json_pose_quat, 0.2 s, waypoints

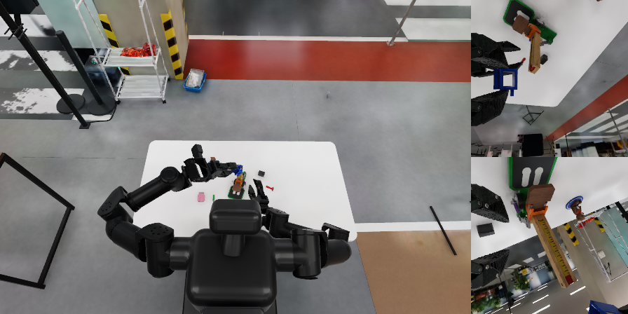R 476 -98 94, 94 25 -22, 30 -38 87, 47. L 450 1 275, 37 -70 -61, 16 -61 78, 36. Camera -189 -4 1384, 54 0 -84, 1 -100 1
{"right": {"position": [0.476, -0.098, 0.094], "rotation": [0.259, 0.605, 0.495, 0.568], "gripper": 0.047}, "left": {"position": [0.450, 0.001, 0.275], "rotation": [0.417, 0.885, 0.153, 0.139], "gripper": 0.036}}

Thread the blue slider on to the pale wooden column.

{"right": {"position": [0.484, -0.100, 0.080], "rotation": [0.287, 0.639, 0.454, 0.551], "gripper": 0.048}, "left": {"position": [0.466, -0.009, 0.277], "rotation": [0.291, 0.937, 0.046, 0.188], "gripper": 0.000}}
